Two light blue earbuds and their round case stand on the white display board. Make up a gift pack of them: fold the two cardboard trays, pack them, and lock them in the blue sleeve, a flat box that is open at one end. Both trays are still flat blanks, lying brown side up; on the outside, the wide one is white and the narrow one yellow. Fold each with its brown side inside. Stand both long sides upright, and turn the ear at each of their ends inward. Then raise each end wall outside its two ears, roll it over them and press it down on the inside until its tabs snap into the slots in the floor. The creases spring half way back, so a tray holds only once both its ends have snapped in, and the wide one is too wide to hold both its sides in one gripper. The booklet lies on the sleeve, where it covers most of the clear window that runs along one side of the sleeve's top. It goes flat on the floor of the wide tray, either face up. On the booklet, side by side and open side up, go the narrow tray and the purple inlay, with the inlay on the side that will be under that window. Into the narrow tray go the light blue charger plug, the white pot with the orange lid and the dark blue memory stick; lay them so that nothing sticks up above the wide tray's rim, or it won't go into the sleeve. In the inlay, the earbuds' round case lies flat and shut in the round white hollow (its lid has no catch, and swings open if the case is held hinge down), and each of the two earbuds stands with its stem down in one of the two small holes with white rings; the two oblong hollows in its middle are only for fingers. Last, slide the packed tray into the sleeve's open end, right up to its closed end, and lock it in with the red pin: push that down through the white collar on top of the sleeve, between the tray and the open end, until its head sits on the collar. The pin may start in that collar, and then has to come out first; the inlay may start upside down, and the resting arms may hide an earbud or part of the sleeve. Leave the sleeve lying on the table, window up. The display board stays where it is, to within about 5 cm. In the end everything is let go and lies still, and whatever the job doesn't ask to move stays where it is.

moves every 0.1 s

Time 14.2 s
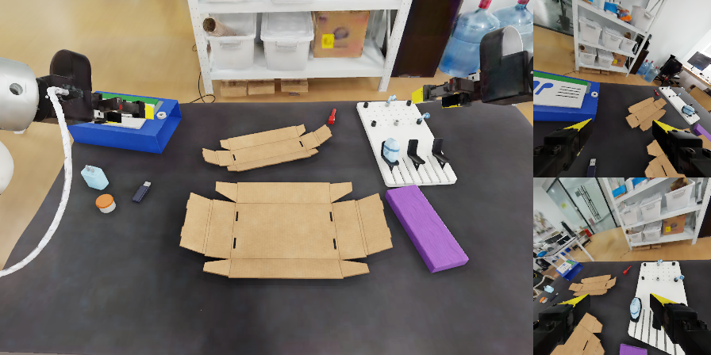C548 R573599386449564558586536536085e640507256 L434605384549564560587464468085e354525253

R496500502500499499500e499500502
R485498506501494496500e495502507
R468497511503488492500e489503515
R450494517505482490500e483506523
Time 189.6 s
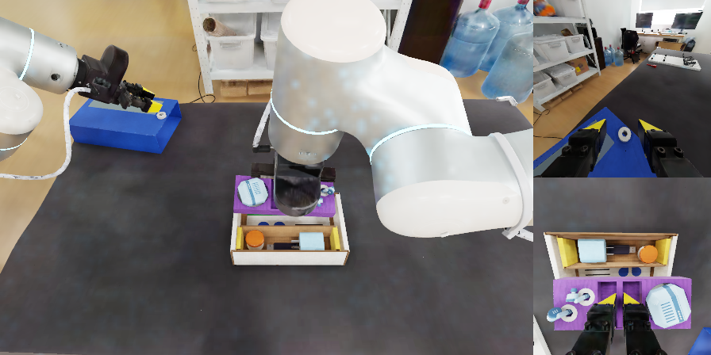C548 R505629352493597523400493501008e632556295 L431626424564567538551500414043e353590279

R504520497 L509526502499500500489
R506515493498500500493 L503522500499500500493
R509511489 L500515498
R507512493493500497493 L499507499500500500475
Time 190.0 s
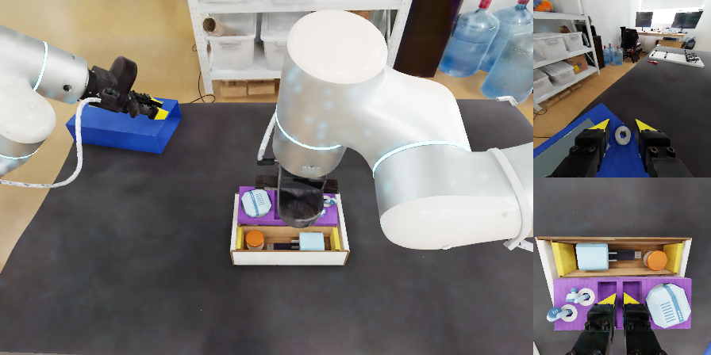C548 R508634349494598520400494501008e633558296 L433633424564567538551500414029e355593280

R504513498488500495493 L499503500500500500475
R498512505488500496493 L500502499500500500486
R495509506491500498493 L500502499500500500488
R496508505493500498493 L500502499500500500488
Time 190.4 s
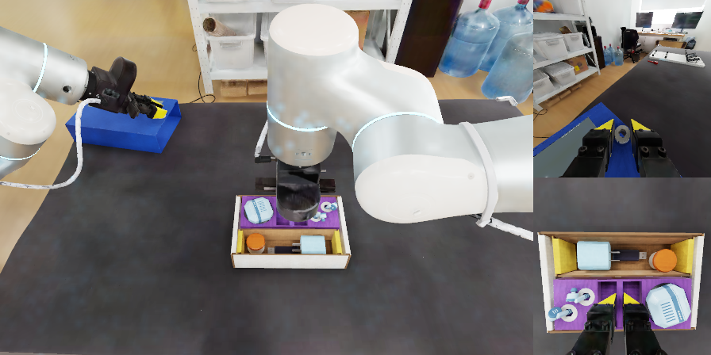C548 R508639350499600505400499501008e627560298 L433633424564567538551500414022e355593280

R497507503495500498493 L500502499500500501488
R497506502497500499493
R499506501
R501508501498500500493
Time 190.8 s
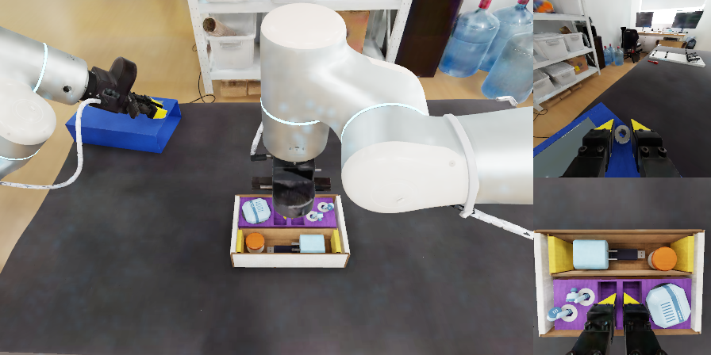C548 R507641351500600502400500501008e625561299 L433633424564567538551500414022e355593280

R501509500
R501509500
R501507500
R501505500
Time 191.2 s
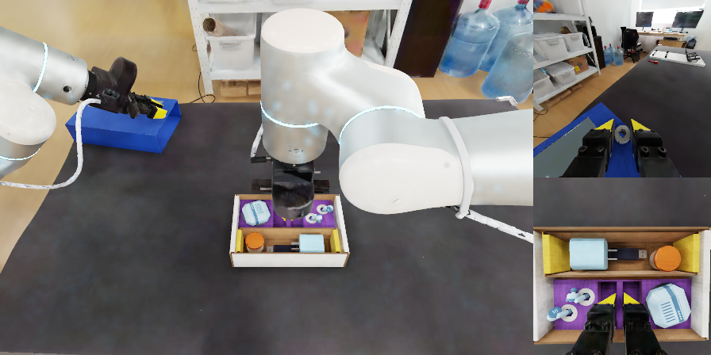C548 R506642351499600501400499501008e624562300 L433633424564567538551500414022e355593280

R502503500
R502503500
R502502500
R501502499
hold
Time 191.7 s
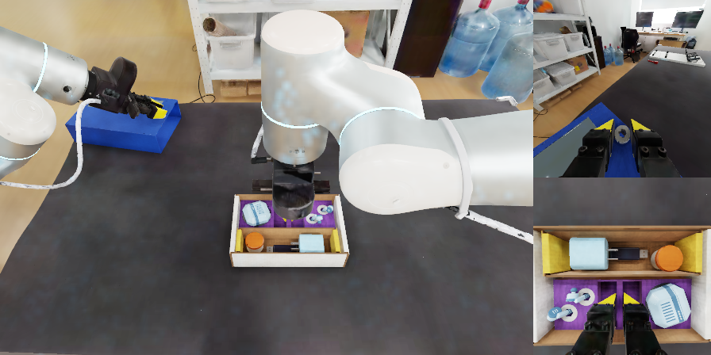C548 R507643351500600501400500501008e624562300 L433633424564567538551500414022e355593280

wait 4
L501500500
L501498500
L505498489499499500490
L509499478500498500490
L512499469501498500490
L513499466500498500490
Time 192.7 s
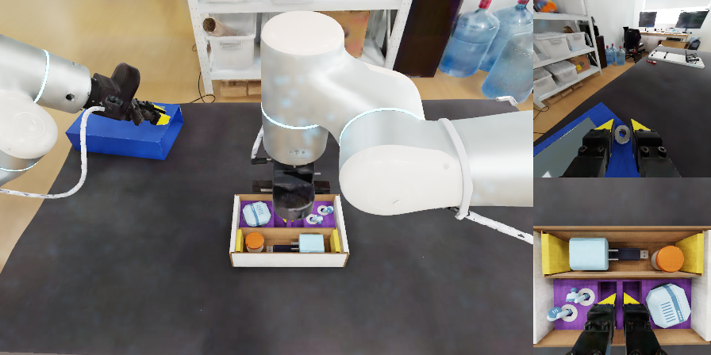C548 R507643351500600501400500501008e624562300 L436633417562567541555500416022e350592276

L514499463500498500490
L514499462500498500490
L509500474
L508499475500499501490
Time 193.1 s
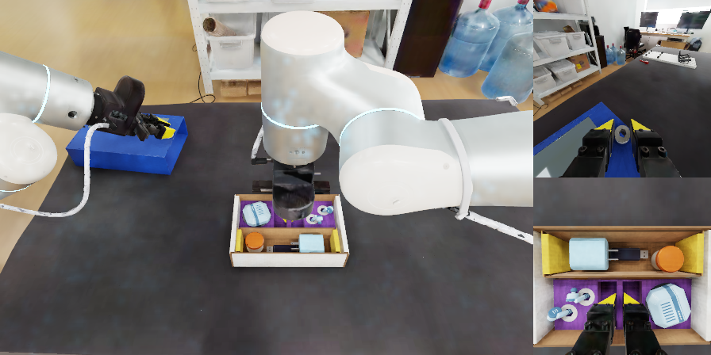C548 R507643351500600501400500501008e624562300 L441633405561567542558499418022e344590269

L510498471
L510499474500499500490
L511499473500499500490
L511498469501497500490
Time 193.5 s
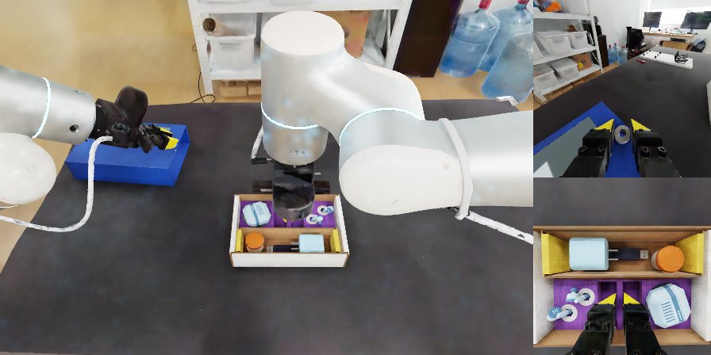C548 R507643351500600501400500501008e624562300 L444633396559567545561499421022e340587265

L511499472
L512499471500499501490
L512498469500497500490
L511498472
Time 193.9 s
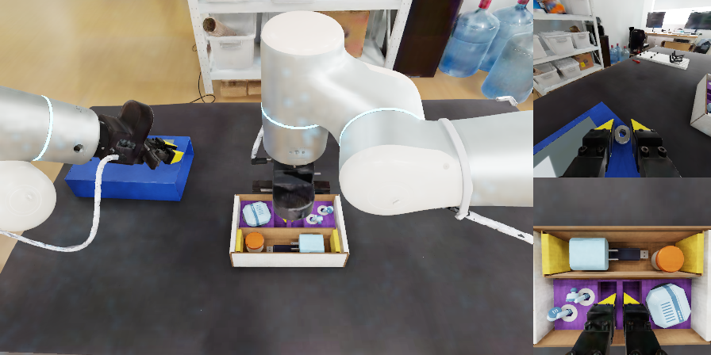C548 R507643351500600501400500501008e624562300 L449633385558567547563500423022e337582261

L511499471500499501490
L511498469500497500490
L511498472
L512499471500499501490
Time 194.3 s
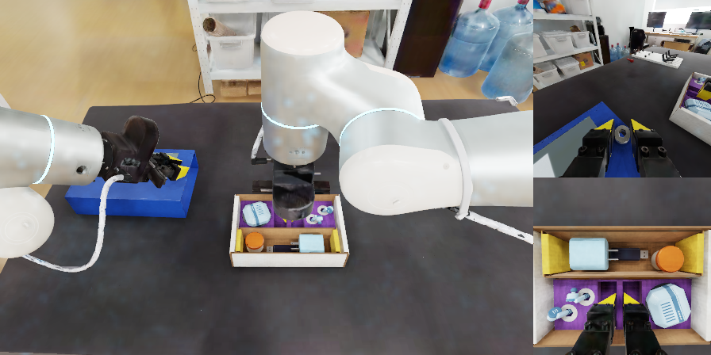C548 R507643351500600501400500501008e624562300 L453633374556567549566499425022e335577257

L512498469500497501490
L512498473
L512498472501500501490
L513498470501498500490
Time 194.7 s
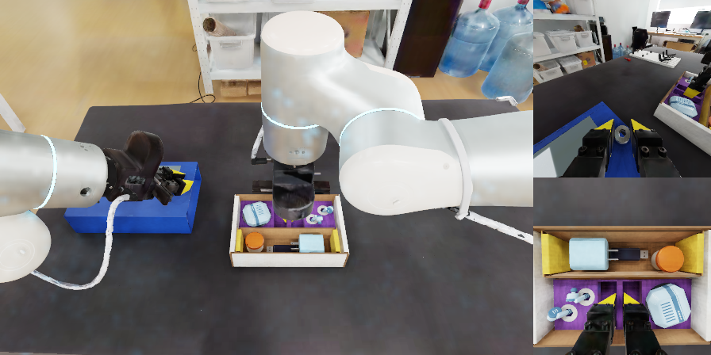C548 R507643351500600501400500501008e624562300 L457633364554567551569499428022e335571255

L511498475
L512498474500499501490
L512497472
L511497476501500501490
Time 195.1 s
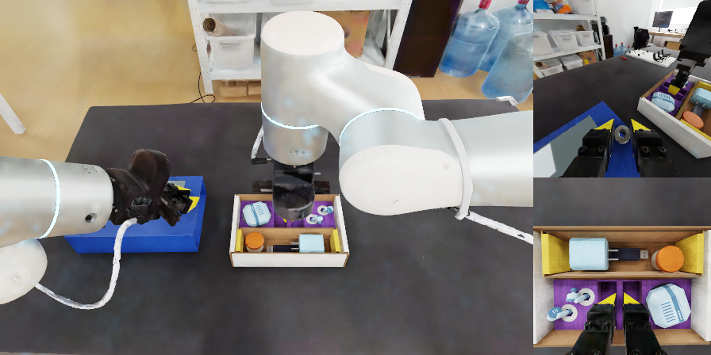C548 R507643351500600501400500501008e624562300 L461633355553567552571499430022e335565254

L509497480500499501490
L508497482
L510497481501500501490
L507497487
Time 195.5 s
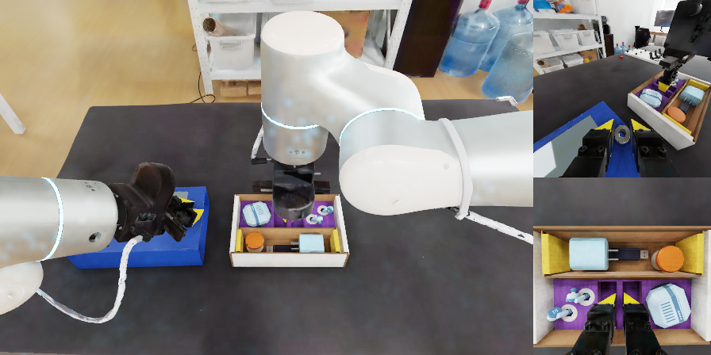C548 R507643351500600501400500501008e624562300 L464633348551567553573499431022e336560253

L506497489
L505497491500499500490
L505498491
L505498492
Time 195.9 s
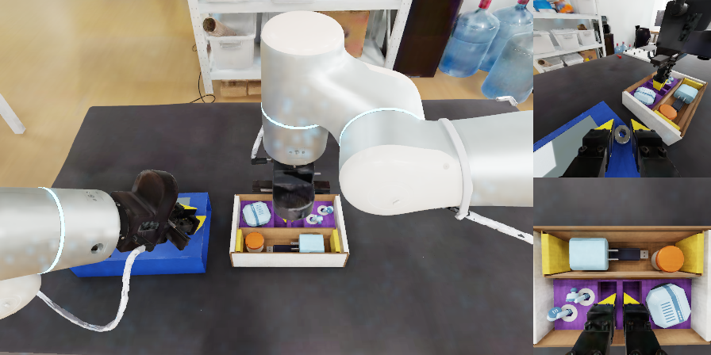C548 R507643351500600501400500501008e624562300 L465633344550567554573500432022e336558253

L504498494
L504498494
L504498494501499500490
L504498494
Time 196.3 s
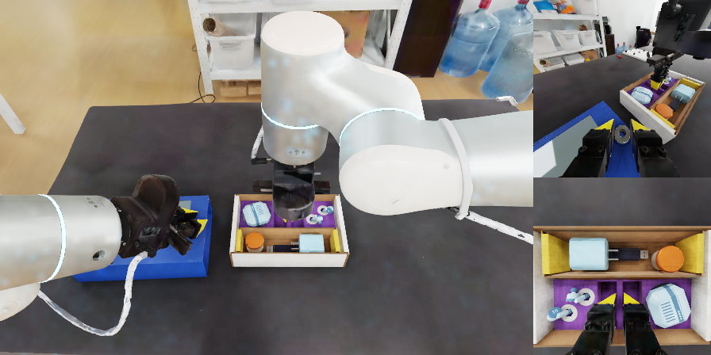C548 R507643351500600501400500501008e624562300 L466633342550567555574500433022e336556253

L503498495
L502498498
L501498500
L501498500
L501498500
L501498500
L501498500
L501498501
hold
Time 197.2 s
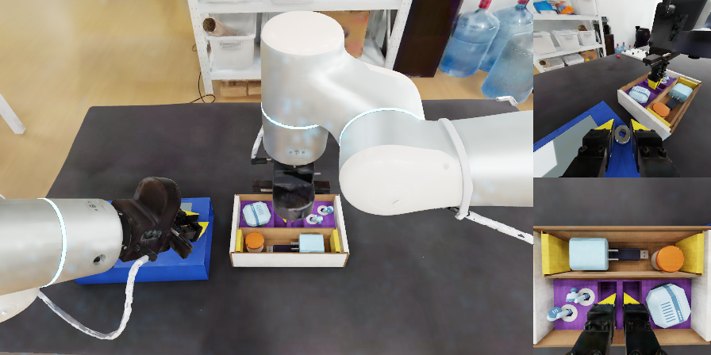C548 R507643351500600501400500501008e624562300 L467633340550567555574500433022e336556253

hold
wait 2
R497500497499501500493 L500502500
R494500494499502500493 L500503500
R491499492 L500503500
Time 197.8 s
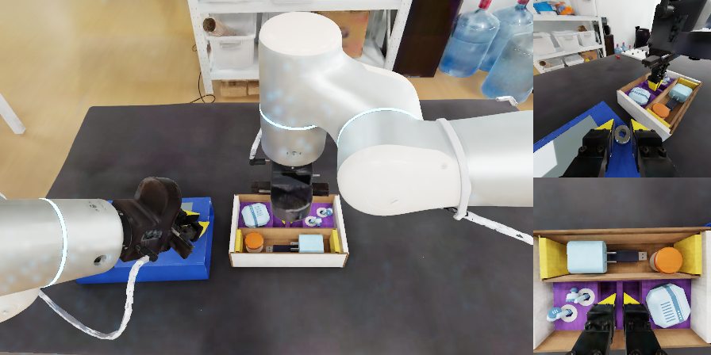C548 R506643349500600500400500503008e623562300 L467633340550567555574501432022e336556253

R490499491500501500493 L500502500
R490499491
R491499492500501500493
R493499493
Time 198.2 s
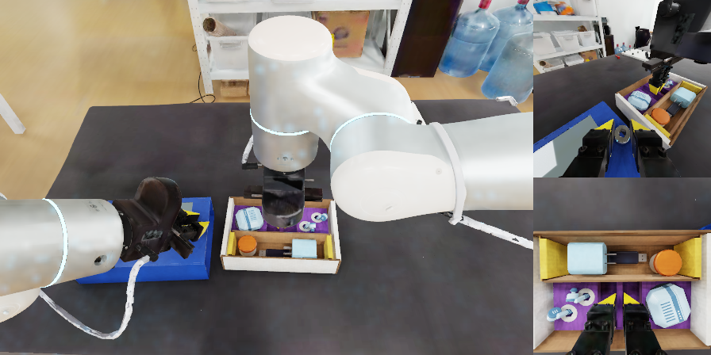C548 R503643347500600500400500505008e622562301 L467633341550567555574500432022e336556253

R495499496
R495499496
R495499496500501500493
R494500495
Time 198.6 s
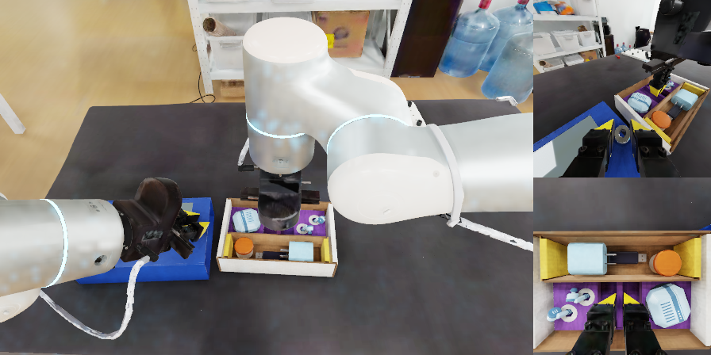C548 R502643345500600500400500507008e621561301 L467633341550567555574500432022e336556253

R494500495
R496500496
R498499498
hold
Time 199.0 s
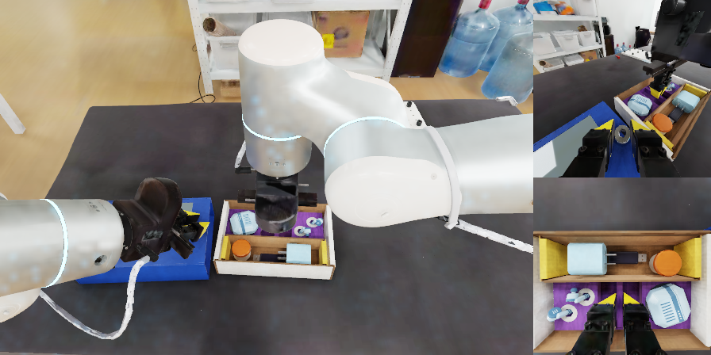C548 R501643344500600500400500506008e620561301 L467633341550567555574500432022e336556253

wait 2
R493499499
R488500499
R484500499
R485500500
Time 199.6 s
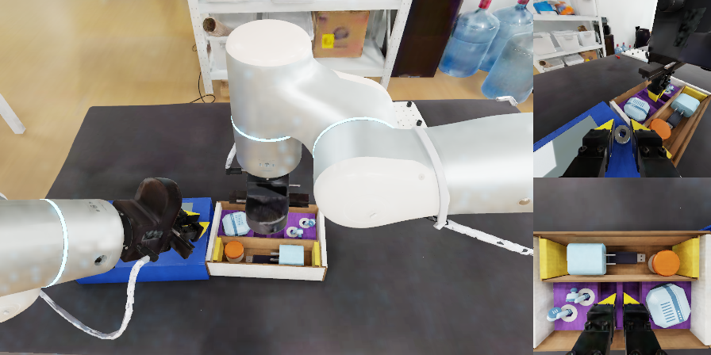C548 R496643344500600500400500506008e617562302 L467633341550567555574500432022e336556253

R490500501
R495500498
R499500495
R500500495
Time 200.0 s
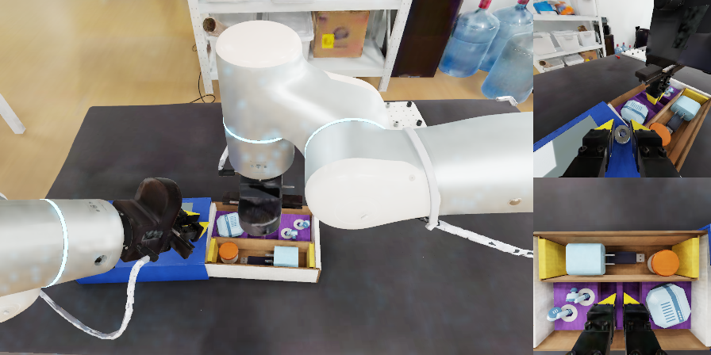C548 R494643343500600500400500506008e615562302 L467633341550567555574500432022e336556253

R498500498500499500493
R497499502501497500493
R495499504501496500493
R494500504500495500493
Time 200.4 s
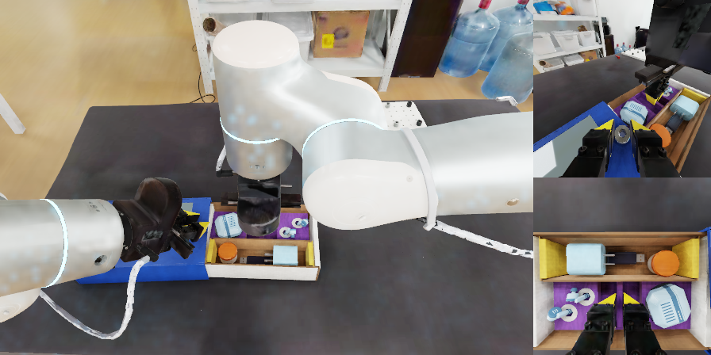C548 R494643343500600500400500503008e614561303 L467633341550567555574500432022e336556253

R496501503
R498501501
hold
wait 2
R500500500500500500514
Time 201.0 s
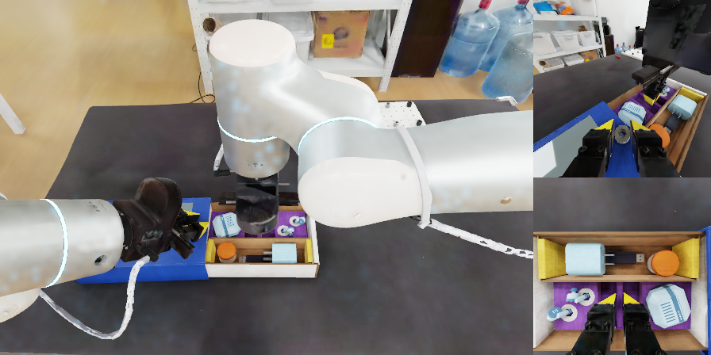C548 R492643344500600500400500501008e613562303 L467633341550567555574500432022e336556253

R500500500500500500509
R500500500500500500506
hold
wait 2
R501485500
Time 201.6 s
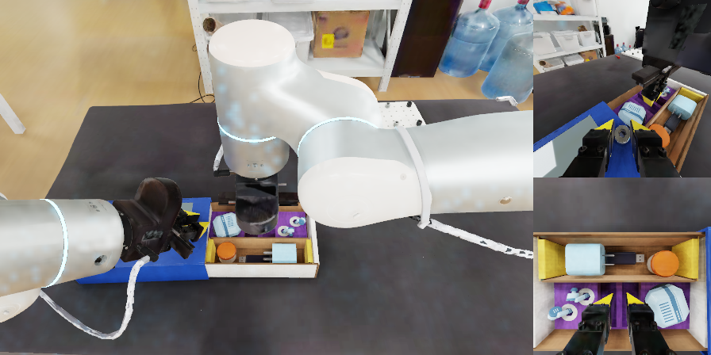C548 R492643344500600500400500500016e613562303 L467633341550567555574500432022e336556253

R501470500
R504466503
R508471505
R513482503498508503533
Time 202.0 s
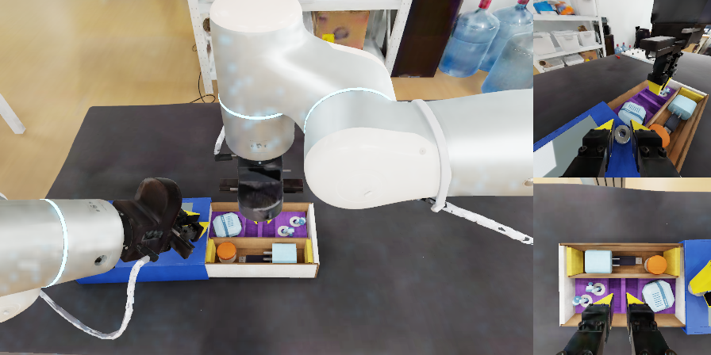C548 R494633343500600499400500502022e616558301 L467633341550567555574500432022e336556253

R513485501494514506533
R515487502493517508521
R516488504493518508500
R518491502493517508500
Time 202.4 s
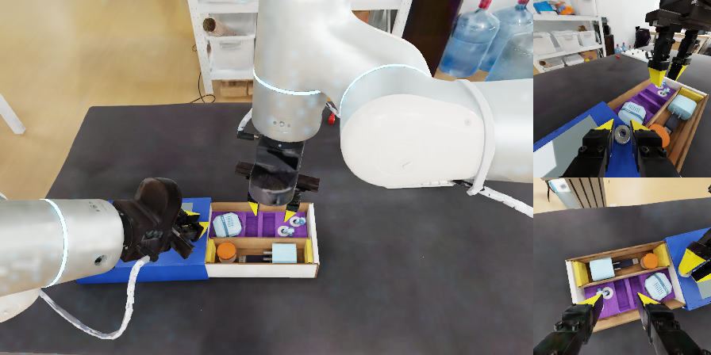C548 R499629343489599490404491525049e624559299 L467633341550567555574500432022e336556253

R518493500493517508500
R519495499492517508500
R520495499492517508500
R520496500493517507500
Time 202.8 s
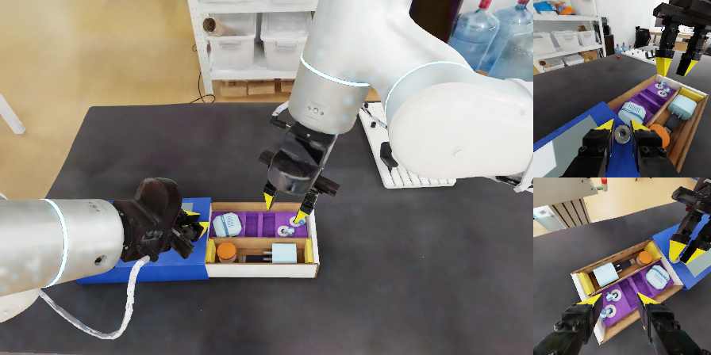C548 R504627342475595484414485549049e636562295 L467633341550567555574500432022e336556253

R520497499493517507500
R520498497493516508500
R521500497492516508500
R521501497492517507500
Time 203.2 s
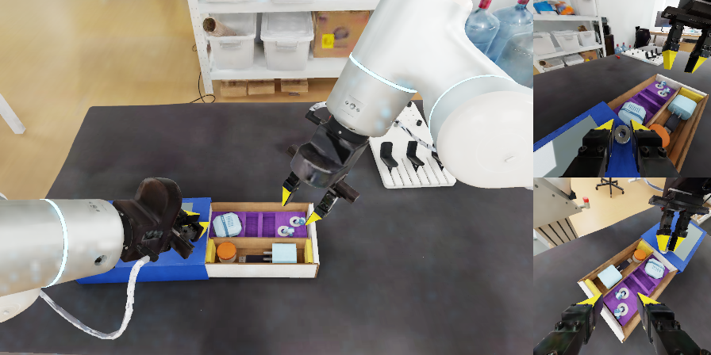C548 R510626341462591481427483566049e646565290 L467633341550567555574500432022e336556253

R520501498492517507500
R520502497493517507500
R521503497493517507500
R521506495492516507500
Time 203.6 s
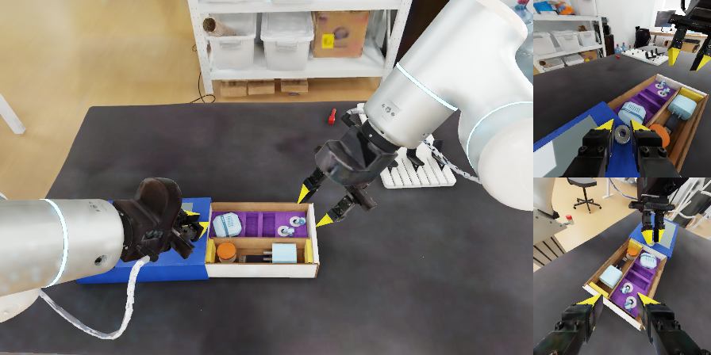C548 R515626340448584483447484584049e657569282 L467633341550567555574500432022e336556253

R520507495492516507500
R518510496492517507500
R517511496492517507500
R515515496492516507500
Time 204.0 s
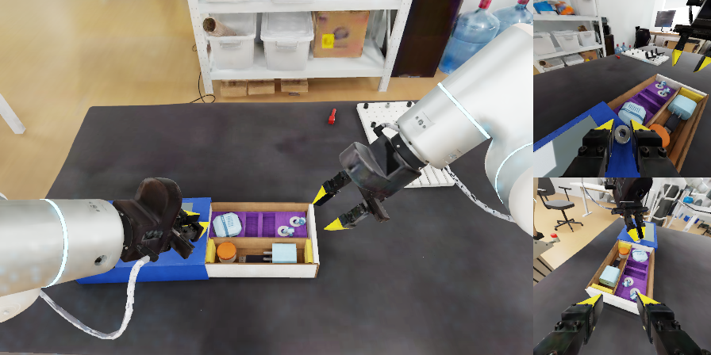C548 R521628340434575489473491596049e666573273 L467633341550567555574500432022e336556253

R514518496492516506500
R511521495492516506500
R508522495492516506500
R505526494494509503500
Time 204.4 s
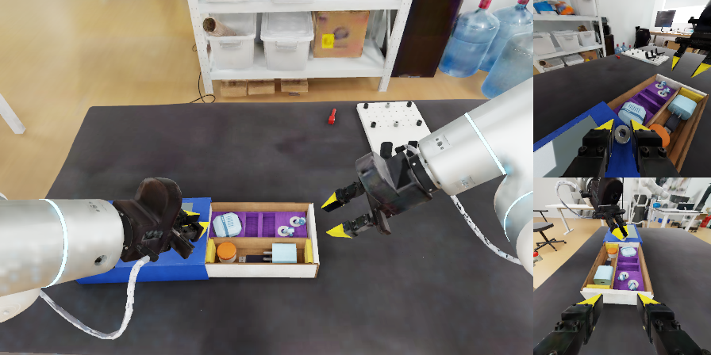C548 R524634340426567498496499600049e671577268 L467633341550567555574500432022e336556253

R504527494497502500500
R501520498
R500512499
R501510500
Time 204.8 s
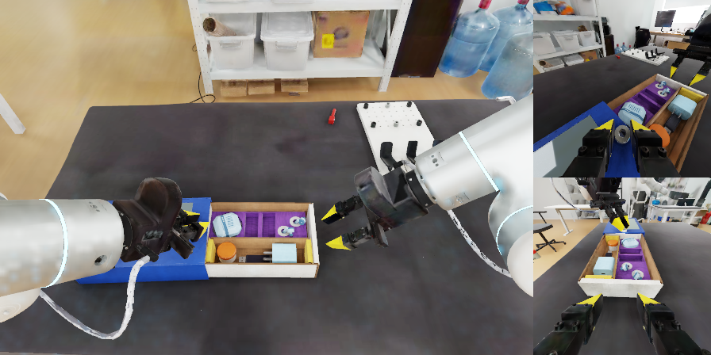C548 R524640339426567497496500600049e671580267 L467633341550567555574500432022e336556253

R501509500
R501510500
R501510500
R501509500
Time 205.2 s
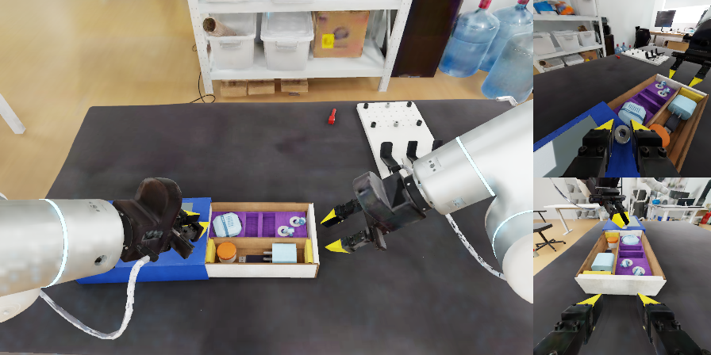C548 R524643338426567497496500600049e671581268 L467633341550567555574500432022e336556253

R502508501
R501508501
R501506501
R501504500
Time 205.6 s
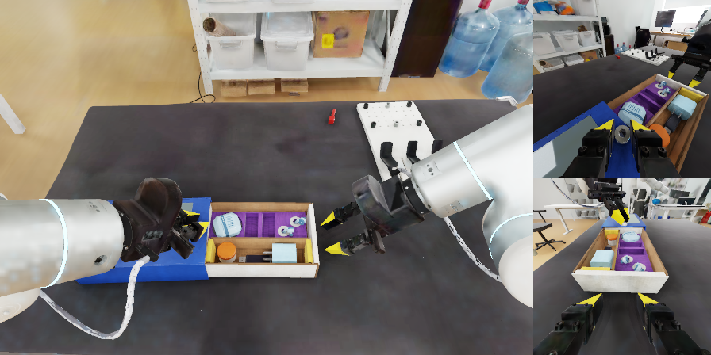C548 R524645338426567497496501600049e671582268 L467633341550567555574500432022e336556253

R501502500
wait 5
R493500500
R486500499
R475501499
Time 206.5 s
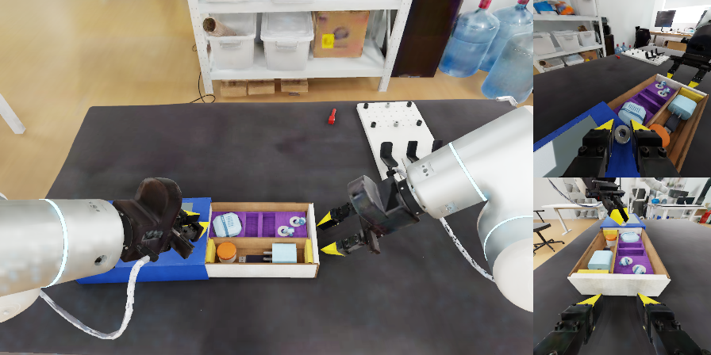C548 R521645339426567498497501600049e669583270 L467633341550567555574500432022e336556253

R470501500
R464501502
R461501503
R470501502
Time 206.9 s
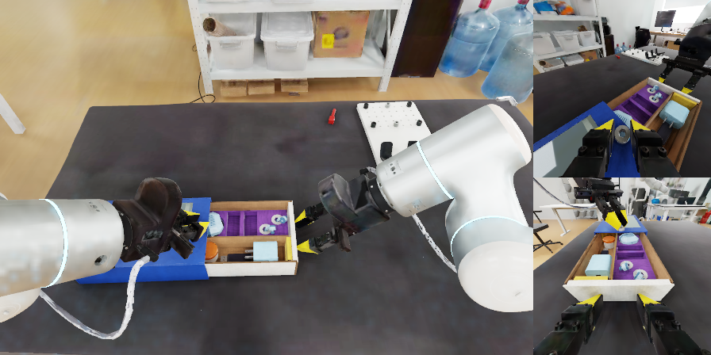C548 R509646340426567497497501600049e661584278 L467633341550567555574500432022e336556253

R470501501
R466500502
R470500500
R469500498
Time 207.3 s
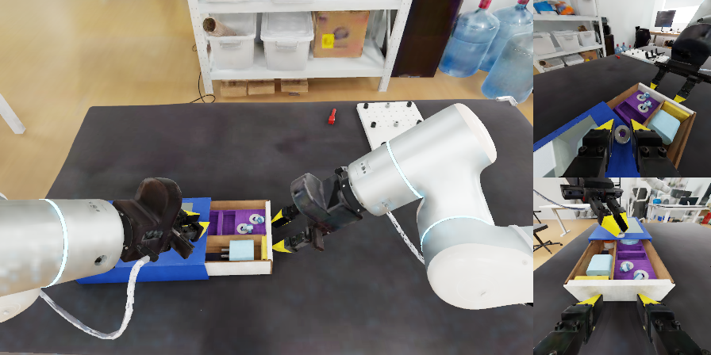C548 R498646340426567497497501600049e654586285 L467633341550567555574500432022e336556253

R465500499
R467500498
R466501497
R464501499
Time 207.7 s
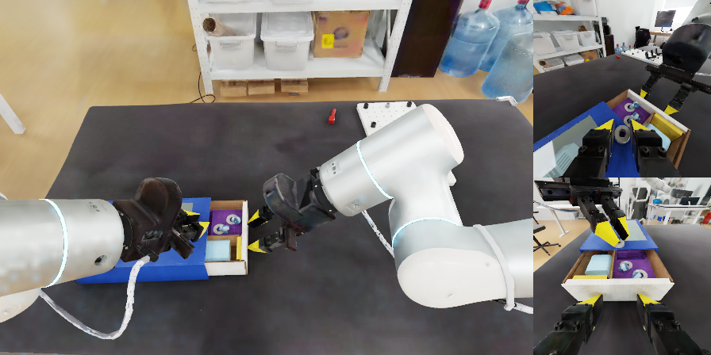C548 R486646340426567497497501600049e645587291 L467633341550567555574500432022e336556253

R468501498
R469500498
R471500499
R472500498
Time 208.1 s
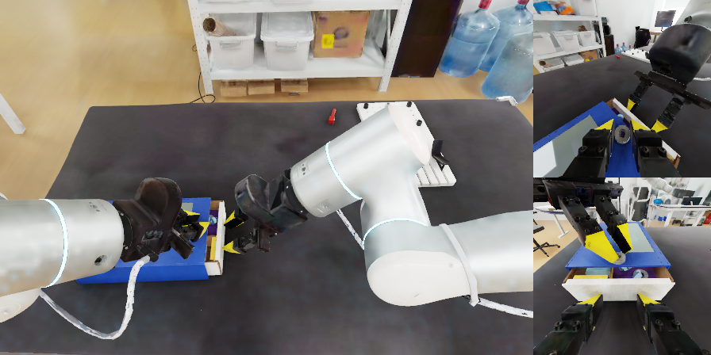C548 R476646340426567497497501600049e637588296 L467633341550567555574500432022e336556253

R477500498
R482500499
R486500500
R488500500
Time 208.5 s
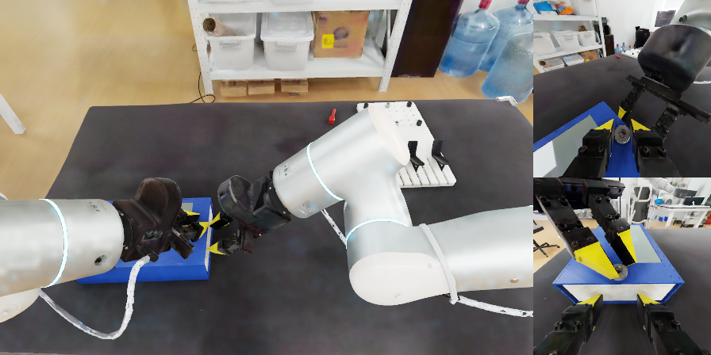C548 R469646339426567497497501600049e631589299 L467633341550567555574500432022e336556253

R490500500
R492499499
R493499499
R493499500
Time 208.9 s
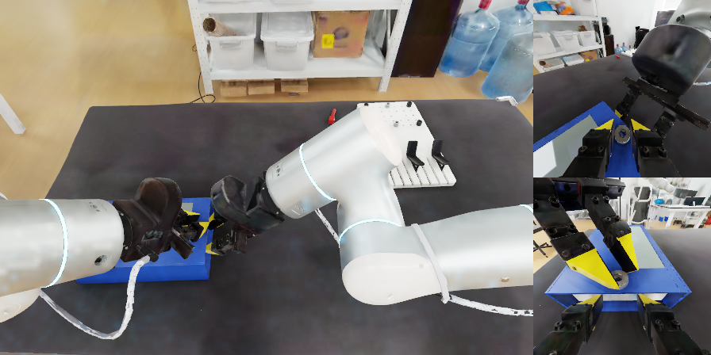C548 R466646339426567497497501600049e628589300 L467633341550567555574500432022e336556253

R492500500
R493500500
R495500499
R498499500
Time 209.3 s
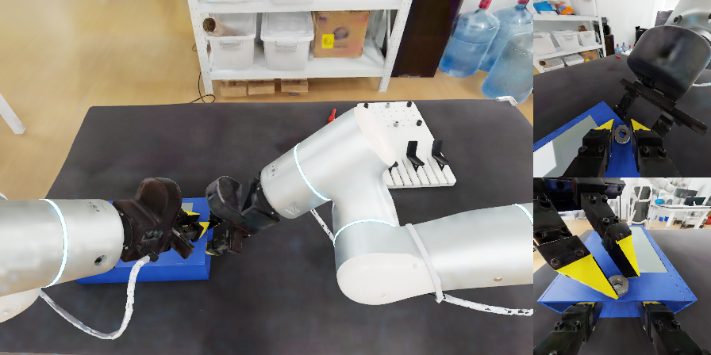C548 R464646339426567497497501600049e627590300 L467633341550567555574500432022e336556253

hold
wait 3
R514496500 L499501500500500500515
R528493500 L499501500500500500515
R530491502 L499500500500500500512
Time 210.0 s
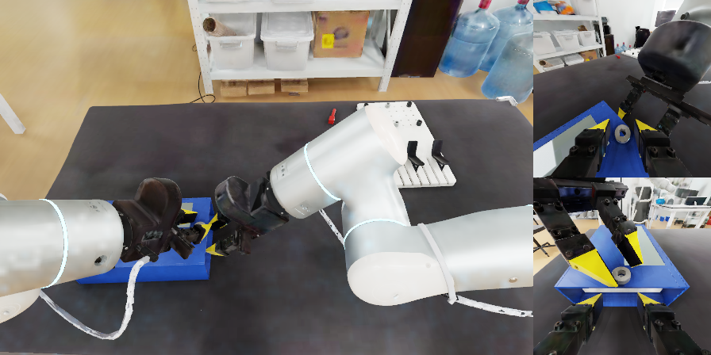C548 R470645339426567496496501600049e631589299 L467633341550567555574500433035e336555252

R526488504 L496486496
R523487502 L492472491
R519487502 L491472491
R523480508505496495500 L484469485
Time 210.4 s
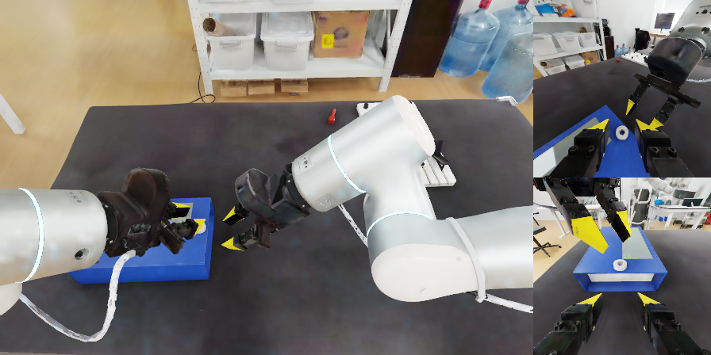C548 R478642339427569496495500600049e638585295 L465624338551567554574499432036e337547247

R528473514509491490500 L479462479
R525467525510492490487 L476464477
R521472530510493492487 L477471477
R519484529508494493492 L480477479
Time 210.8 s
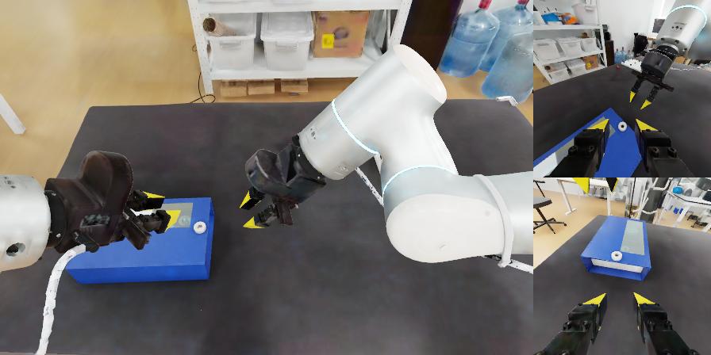C548 R486636345437578496482491598037e640576294 L459611332552566555573499432036e339531234

R520490532508494492500 L487490486
R520492536509493490500 L494501491
R515492531507495492500 L498501497
R515492532507495492500
